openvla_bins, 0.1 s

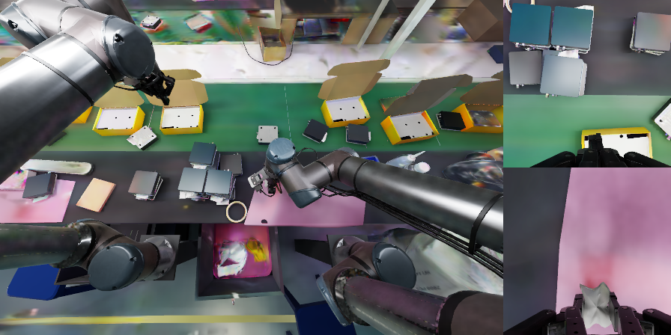R 83 68 736, 0 37 93, -10 92 -37, 30. L -294 -230 568, 1 37 93, -100 0 1, 0. Camera 753, 0 -37 -93

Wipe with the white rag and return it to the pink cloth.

128 128 129 128 128 128 0 128 128 128 128 128 128 0
